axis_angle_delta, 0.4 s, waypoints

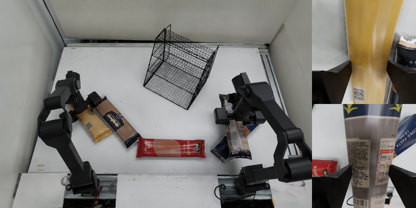R 228 -274 115, -1 1 -100, 1 -100 -1, 60. L 320 370 19, 1 0 -100, 66 -75 1, 56. Camera -154 43 959, 49 0 -87, -1 -100 0

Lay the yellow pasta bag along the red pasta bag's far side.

right position: 0.1 0.1 0.0; rotation: -0.11 -0.06 0.99 0.3; gripper: 3.6
left position: -0.1 -0.2 2.6; rotation: -0.04 0.76 -0.65 0.1; gripper: 3.6
